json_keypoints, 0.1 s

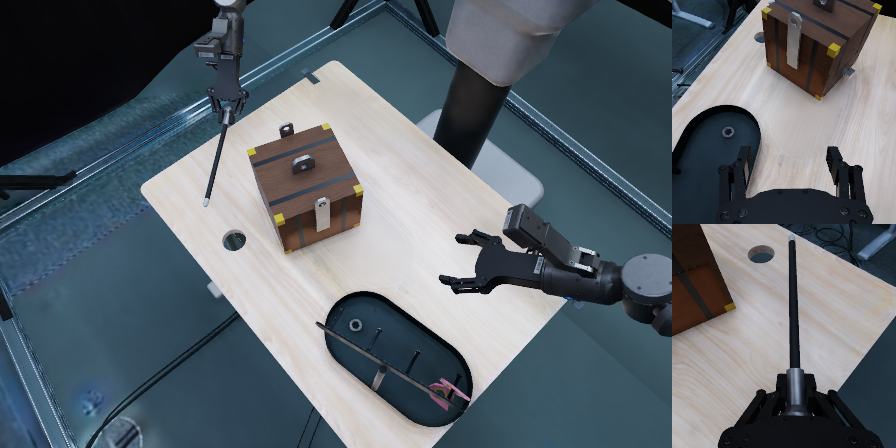R 466 -326 68, 59 54 -60, 67 -74 -1, 16. L 406 258 205, 32 -78 -54, -93 -37 -1, 71. Camera 731 332 879, -30 -33 -90, -74 67 0
{"right": {"points": [394.5, -390.5, 139.9, 453.7, -312.4, 68.4, 477.6, -339.0, 68.1]}, "left": {"points": [368.1, 351.6, 269.6, 363.8, 240.8, 205.0, 448.2, 274.5, 205.6]}}

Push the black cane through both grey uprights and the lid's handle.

{"right": {"points": [375.4, -415.5, 158.2, 434.7, -338.5, 87.1, 449.2, -352.4, 87.0]}, "left": {"points": [368.0, 351.9, 269.6, 363.5, 240.9, 205.1, 448.5, 274.9, 205.7]}}
